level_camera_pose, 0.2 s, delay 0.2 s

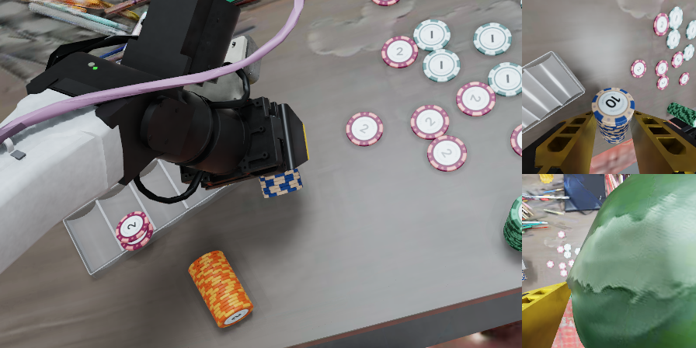R 291 374 338, -8 88 47, 98 -1 18, 94. L -120 608 256, 31 93 19, 95 -32 4, 40. Camera 688, -19 91 36, 98 21 0
R573594335492588547598499518094 L470652314531593519595468504040

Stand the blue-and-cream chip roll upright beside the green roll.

L487641309555570545582464455029
